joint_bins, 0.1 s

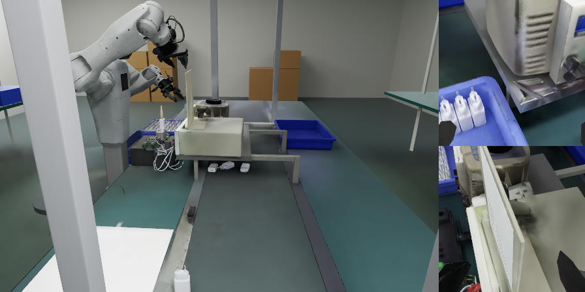R joints 44 -18 -8 -89 50 48 89, 387 -213 531, 23 71 -67, 95 -31 0, 60. L joints 133 -63 -166 -128 -17 48 -81, 256 404 280, 74 -32 -60, -40 -92 1, 82. Camera 645 -1523 624, -7 94 -32, 100 7 -1

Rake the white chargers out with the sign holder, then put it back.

128 127 128 129 128 127 128 183 128 128 128 128 128 128 128 255
